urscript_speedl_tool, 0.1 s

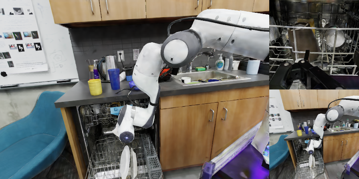R -111 458 838, -13 16 98, 99 -1 13, 78. Camera 306, -2 32 95, 100 7 0

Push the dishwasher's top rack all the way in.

speedl(in_tool([0.057, -0.001, -0.211, 0.00, -0.16, 0.02]), a=5)
rq_move(0)
